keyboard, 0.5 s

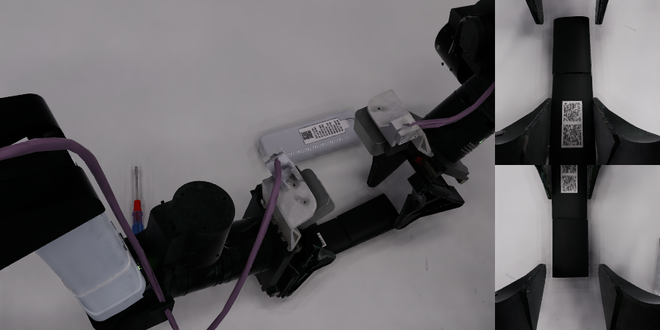R 156 653 368, -67 68 -31, -42 0 91, 57. L 77 678 328, 87 28 41, 42 0 -91, 40. Camera 696, 0 85 53, 100 0 0

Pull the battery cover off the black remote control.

R> d1 f9 s2 L> x40
